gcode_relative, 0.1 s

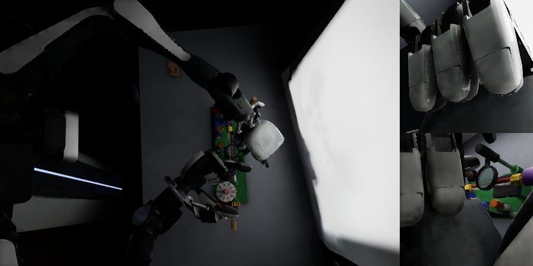R 460 -105 287, 89 -41 -22, -42 -91 1, 89, tips 27 131 70, 31 14 79, 22 72 5, 35 72 -11, 51 70 -24. L 526 15 164, -40 -34 -85, 66 -75 -2, 30, tips 36 -99 72, 37 -43 73, 19 -71 12, 34 -70 -2, 41 -78 -26. Camera 358 -130 866, 3 29 -96, 99 -11 0

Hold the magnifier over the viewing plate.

T1 G91 G1 X-11.6 Y-1.2 Z4.0 A0.0 B0.2 C0.2 S93.9
T2 G91 G1 X0.6 Y3.1 Z6.6 A0.2 B0.2 C-0.1 S35.9
